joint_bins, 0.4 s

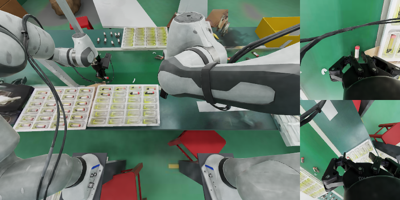R joints 16 -13 21 -142 6 129 -22, 360 -91 223, 0 0 -100, -83 57 0, 88. L joints 12 36 -11 -109 10 145 -93, 628 382 20, 0 0 -100, -100 2 0, 37. Camera 63 -2 708, 45 2 -89, 0 -100 -2

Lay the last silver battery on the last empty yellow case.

128 128 128 128 128 128 128 254 127 130 129 128 128 131 128 1
